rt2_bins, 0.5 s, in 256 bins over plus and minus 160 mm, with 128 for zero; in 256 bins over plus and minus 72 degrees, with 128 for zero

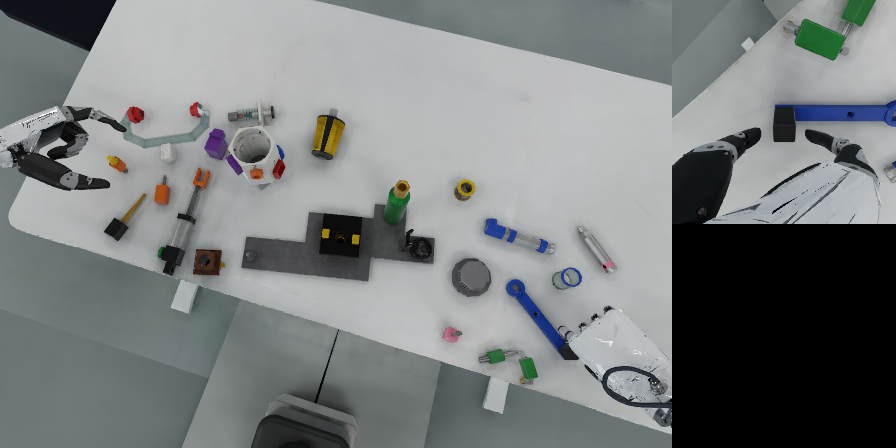R 368 -340 46, 9 -6 -99, 57 82 0, 39, tips 0 98 197, -1 167 206, -11 117 143, -31 122 144, -48 129 144. L 375 379 177, 21 -92 -34, 97 25 -6, 77, tips 25 82 197, 27 182 208, 31 119 145, 49 121 142, 66 128 140. Camera 241 -21 760, 25 12 -96, 36 -93 -2

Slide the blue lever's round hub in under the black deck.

0 128 127 121 128 128 127 204 128 133 128 128 123 127 128 128 128 128 128 128 128 128 128 128 128 128 128 128 128 55 128 128 128 128 128 128 128 128 128 128 128 128 128 128 128
